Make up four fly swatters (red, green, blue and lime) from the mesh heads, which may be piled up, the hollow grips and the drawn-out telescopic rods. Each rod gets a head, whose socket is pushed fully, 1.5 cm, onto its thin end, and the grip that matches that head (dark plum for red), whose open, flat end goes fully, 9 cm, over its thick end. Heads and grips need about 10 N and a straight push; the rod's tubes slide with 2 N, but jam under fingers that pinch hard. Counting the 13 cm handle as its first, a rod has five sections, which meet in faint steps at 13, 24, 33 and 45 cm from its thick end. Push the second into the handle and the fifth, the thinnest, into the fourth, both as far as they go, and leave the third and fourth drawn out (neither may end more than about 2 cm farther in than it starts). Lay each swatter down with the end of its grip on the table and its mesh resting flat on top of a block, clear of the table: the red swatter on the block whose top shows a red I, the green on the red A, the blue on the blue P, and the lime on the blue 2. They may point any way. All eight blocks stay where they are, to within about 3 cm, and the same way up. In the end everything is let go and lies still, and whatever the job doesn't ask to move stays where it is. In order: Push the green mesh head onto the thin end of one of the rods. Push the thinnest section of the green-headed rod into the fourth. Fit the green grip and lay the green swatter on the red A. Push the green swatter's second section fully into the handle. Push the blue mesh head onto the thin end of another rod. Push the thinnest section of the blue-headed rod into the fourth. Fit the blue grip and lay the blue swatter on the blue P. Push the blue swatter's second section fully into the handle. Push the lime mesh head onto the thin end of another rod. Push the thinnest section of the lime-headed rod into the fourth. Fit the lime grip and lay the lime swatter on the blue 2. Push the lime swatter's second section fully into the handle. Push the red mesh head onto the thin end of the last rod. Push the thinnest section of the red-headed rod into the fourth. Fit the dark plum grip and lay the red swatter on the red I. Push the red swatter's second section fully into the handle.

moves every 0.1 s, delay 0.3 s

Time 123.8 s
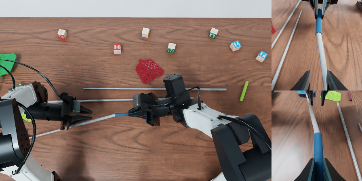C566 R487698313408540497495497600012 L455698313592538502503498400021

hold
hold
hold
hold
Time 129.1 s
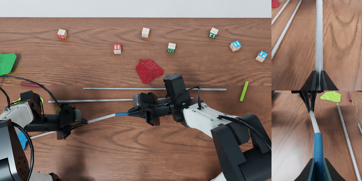C566 R487697313408539497495497600012 L449707309583554515518499402009

R495497505507490491500
R493498504509489491500
R492499503510488490500
R489501501509491493500
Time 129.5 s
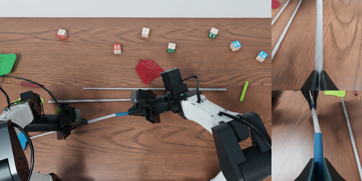C566 R487696314412547489490504599012 L449707309583554515518500402009

R488503500509494497500
R489503497505496499500
R489504497503497499500
R488504497502498499500
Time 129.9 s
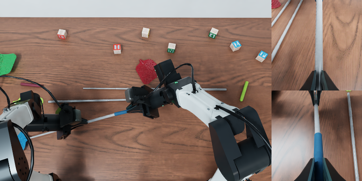C566 R485695315417554485482500598012 L449707309583554515518500402009

R488505497
R490504497
R493504497
R495503497
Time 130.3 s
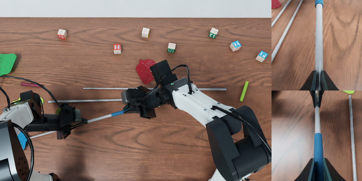C566 R483696315417554485480497598012 L449707309583554515518500402009

R496503497
R496503497
R496503497
R496503497
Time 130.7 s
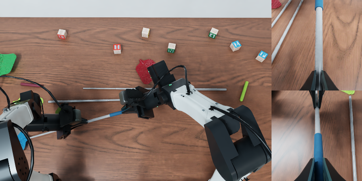C566 R482696314418554485480497598012 L449707309583554515518501402009

R498503498
R500503498
R500502498
R500502498
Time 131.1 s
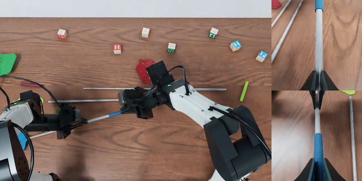C566 R481696314418555485480496598012 L449707309583554515518501402009

R501502499
R501502499
R501502499
R501502499
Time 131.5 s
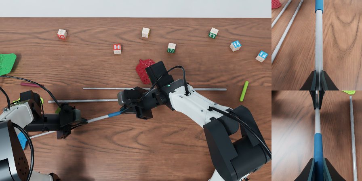C566 R481696314418555485480497598012 L449707309583554515518501402009

R501502499
R501502499
R501502499
hold
R505502500500502500500 L503498503499502499500
R508503502500504500500 L506496507499504499500
R514504504500508500500 L511492513500508499500
R519503506500511499500 L515488518502510498500
R522502506500514499500 L518484521503511497500
R522504506500514498500 L519483520504511496500
R520505506499513497500 L517484518504509495500
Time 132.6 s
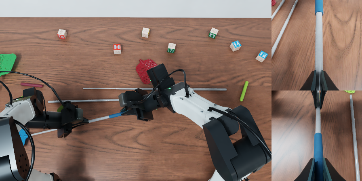C566 R482698314416554488483496598012 L451707310582557508511498401009

R518507506498511496500 L516485516504507494500
R516508506499510496500 L515485515504506493500
R516508506500510495500 L515484515504505493500
R516509505500509495500 L515484514504505492500
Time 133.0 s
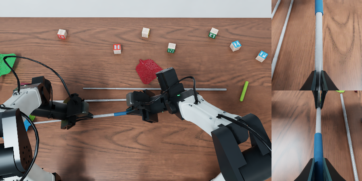C566 R486697314414551495492496600012 L454705314581559499501497400009

R515509506500509495500 L516483514504504492500
R515509506500508495500 L516484514504504492500
R514508506500508495500 L516484513504503492500
R512507505501507495500 L514485511504502492500
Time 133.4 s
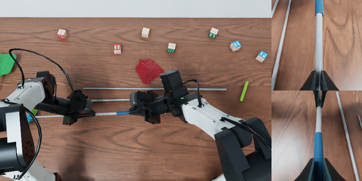C566 R489698314414551499497497600012 L456704316580560494495496400009

R510507504501506495500 L512485509504501492500
R509506504501505496500 L511486509503501491500
R509506505501505496500 L510486509503500491500
R509506505501505496500 L510486509503500491500
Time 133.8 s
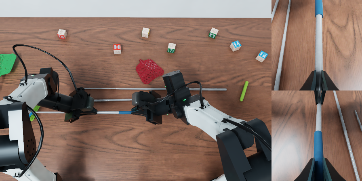C566 R490699314414551501500498600012 L458704317580560493493497400009

R508505505501504496500 L510486509504500491500
R507505505500504496500 L509487508503500492500
R505505503500503497500 L507489505502499493500
R504505502500502497500 L506491503501499494500
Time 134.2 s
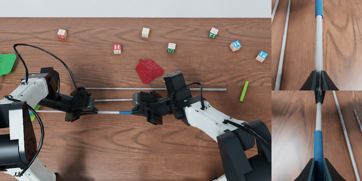C566 R491699315415552503502497600012 L458703318580559492492498400009

R502504500 L505493502500499495500
R501502500 L503495501500499497500
L502497500
R499500498
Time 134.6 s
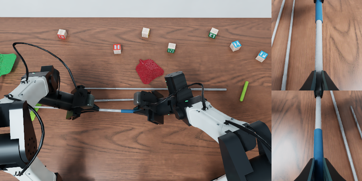C566 R492700316416554506504496600012 L460701319583555493492500400009

R498499498
R498499498
R498499498
R498499498
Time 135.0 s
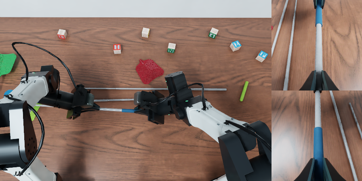C566 R493700316417556507505496600012 L460700319584554494492501400009

R498499498
R498499498
R498499499
R499499499
hold
R496498499500498502500 L503499499500501499500
R493496498501496503500 L505498499500502498500
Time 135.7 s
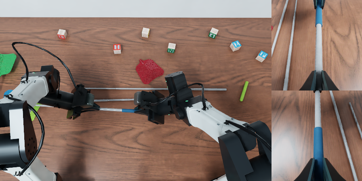C566 R493700316417556507505496600012 L460700319584554494492500400009

R489494498501494505500 L510496498499503496500
R485492497502493508500 L514495498499503493500
R481488498504493509500 L516494499500503492500
R478484498505492511500 L518494499500504491500
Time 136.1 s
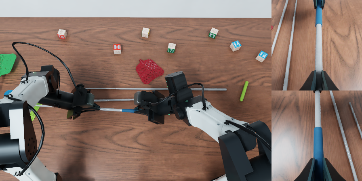C566 R493701316417555506505497600012 L461700319584553493492499400009

R479485496503493510500 L517497497499504493500
R479487495502494509500 L518499497499503493500
R478486494501494509500 L521499495499503492500
R476485493501493508500 L523498493498503491500
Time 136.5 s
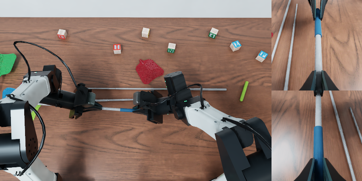C566 R491701317415552506503494600012 L463698320586550493492501400009

R475485490501492508500 L523498491496503491500
R475485491501492509500 L523497490496502491500
R475485491502492509500 L523497490496502491500
R476486490501493508500 L522496489496502491500
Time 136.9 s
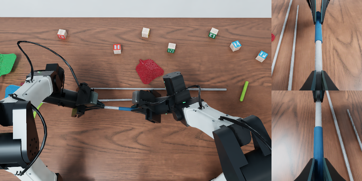C566 R489701318414550507505494600012 L465699321587549493491503400009

R480487490501493508500 L517496490496502492500
R484489491500494507500 L513495491497501492500
R488492492499495503500 L509498493498501497500
R490494492498496500500 L506499494499500499500
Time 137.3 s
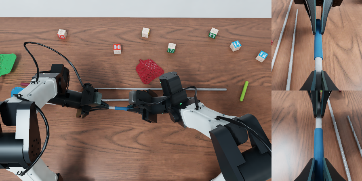C566 R486700318412547507504493600012 L469699320588546492491502400009

R491494493499497498500 L504499495499500502500
R492494497500498496500 L501499498501499504500
R494494500501499495500 L499499501503499506500
R495495502502500494500 L496500501503499508500
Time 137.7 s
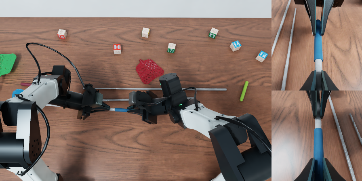C566 R486701316413549505504497600012 L469700318588547491491497400009

R495495501504500496500 L496501501503499507500
R494494502505499497500 L495502502503499506500
R495494501504499498500 L496503502503499504500
R495494501504499499500 L496503502502499504500
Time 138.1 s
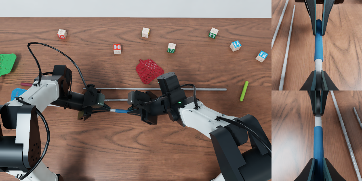C566 R487701316415553504505500600012 L470700318586550492492497400009

R494493501504499500500 L495502502502499504500
R494493501503499500500 L495502502502499504500
R495494500 L495502502502500503500
R496494501 L496503501
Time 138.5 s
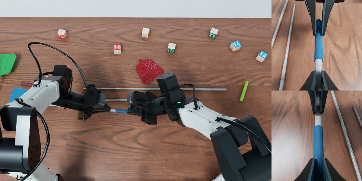C566 R487702316417555505506499600012 L470700318586551492492498400009

R496494501 L497503501
R497494500 L497503501
R497494500 L497503501
R497494500 L498503501
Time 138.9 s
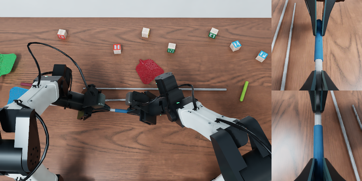C566 R486702316418556506506498600012 L469700318585552493492499400009

R497494500 L498503500
R497495500 L498502500
R497495500 L499502500
R498495500 L499502500
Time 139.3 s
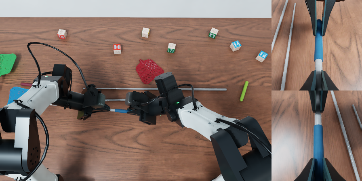C566 R486702316418557506506497600012 L469700319585552493492499400009

R498495500 L499502500
R498495500 L499502500
R498495500 L499502500
R498495500 L499502500
R498495500 L499502500
R498496500 L499502500
R498496500 L499502500
R498496500 L499502500
R498496500 L499502500
R498496500 L499502500
R498496500 L499502500
R499496500 L499502500
R499496500 L499502500
R499497500 L499502500
R499497500 L499502500
R499497500 L499502500
R499497500
R499498500500499501490 L499500501500500500516
R499499500 L499499501499500500517
R501502499 L497492501499500499513
R503506500500501498490 L495486500
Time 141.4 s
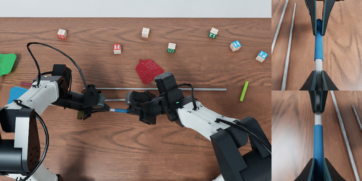C566 R486701316417556506505497600012 L469700319585553493492500400014

R504511501500502497490 L489474502501500498508
R505516503500503496490 L483465505503499498507
R508521504500505495490 L485467507506500498500
R520527505499508493490 L487465512509499496526
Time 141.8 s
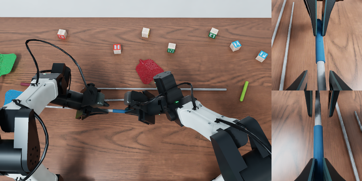C566 R484698315415552503502497600012 L468697317584554490492494401030

R532534505497511491490 L487464514508498494526
R547537504495515490490 L492470520507496491540
R558537505495519490490 L499479524507494489532
R561534505496519490490 L505486523504493486516
